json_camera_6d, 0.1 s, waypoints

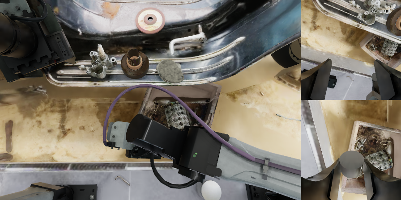R -14 120 521, -53 10 84, 13 -97 20, 37. L -212 -78 380, -10 -14 99, 93 -37 4, 75. Camera 552, 1 -31 -95
{"right": {"position": [-0.014, 0.120, 0.521], "rotation": [-0.835, -0.219, -0.505, 0.132, -0.970, 0.202], "gripper": 0.037}, "left": {"position": [-0.212, -0.078, 0.380], "rotation": [-0.359, -0.919, -0.164, 0.928, -0.370, 0.042], "gripper": 0.075}}

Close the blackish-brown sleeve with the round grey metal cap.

{"right": {"position": [-0.025, 0.072, 0.493], "rotation": [-0.745, -0.220, -0.629, 0.145, -0.975, 0.169], "gripper": 0.000}, "left": {"position": [-0.211, -0.077, 0.380], "rotation": [-0.358, -0.919, -0.163, 0.929, -0.369, 0.039], "gripper": 0.075}}
